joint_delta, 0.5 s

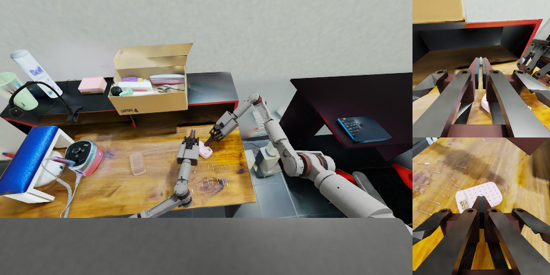R joints 148 -98 -84 -23 33 98 -112, 584 -13 43, -31 63 -71, 90 44 1, 0. L joints -83 -94 150 -91 79 57 -77, 605 56 106, 96 -7 -27, -8 -100 -3, 5. Torso joints 624. Base. Head 0 55. Camera 114 -3 765, 58 -1 -82, 0 -100 1

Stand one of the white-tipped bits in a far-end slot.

R497499496495497501500500 L525507482557668473332499 B500500500 E500499
